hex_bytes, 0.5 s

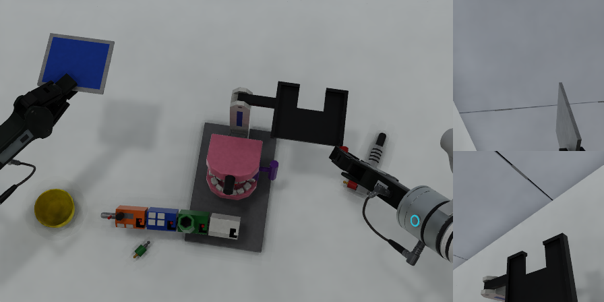R 154 862 291, -46 63 63, 75 65 -11, 12. L -197 793 364, 69 0 72, 0 -100 0, 3. Camera 1029, 0 94 33, 100 0 0

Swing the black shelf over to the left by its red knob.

7FD7FC800800800800FFF8818187B4800800800FFF
